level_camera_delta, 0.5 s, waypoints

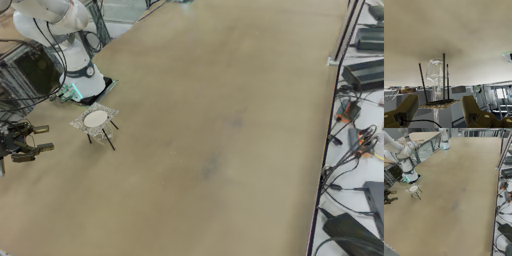R -557 623 547, 79 39 47, -48 -9 87, 63. Camera 739, -9 75 65, 99 11 0

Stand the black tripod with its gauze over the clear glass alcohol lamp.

done
